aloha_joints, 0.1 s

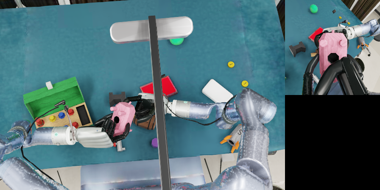R joints 61 -94 -7 -64 -110 66 121, 295 32 212, -47 71 54, 70 66 -27, 71, tips -13 84 132, -24 141 147, -24 78 85, -39 80 71, -56 81 63. L joints -42 -83 -5 -63 148 101 52, 270 74 248, 42 -68 -60, -62 -70 36, 59, tips 36 84 130, 54 136 142, 40 78 77, 54 79 64, 69 81 54. Camera -60 29 1331, 35 -3 -94, -9 -100 0
[-0.735, -1.455, -0.083, -1.098, 2.590, 1.760, 0.911, 0.57, 0.036, 0.084, 0.130, 0.054, 0.136, 0.142, 0.040, 0.078, 0.077, 0.054, 0.079, 0.064, 0.069, 0.081, 0.054, 1.068, -1.634, -0.127, -1.113, -1.927, 1.158, 2.120, 0.69, -0.013, 0.084, 0.132, -0.024, 0.141, 0.147, -0.024, 0.078, 0.085, -0.039, 0.080, 0.071, -0.056, 0.081, 0.063]

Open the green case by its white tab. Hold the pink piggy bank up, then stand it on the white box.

[-0.735, -1.455, -0.083, -1.098, 2.591, 1.760, 0.912, 0.13, 0.036, 0.084, 0.130, 0.054, 0.136, 0.142, 0.040, 0.078, 0.077, 0.054, 0.079, 0.064, 0.069, 0.081, 0.054, 1.113, -1.644, -0.170, -1.076, -1.957, 1.176, 2.303, 0.77, -0.013, 0.084, 0.132, -0.024, 0.140, 0.147, -0.024, 0.078, 0.085, -0.039, 0.080, 0.071, -0.056, 0.081, 0.063]
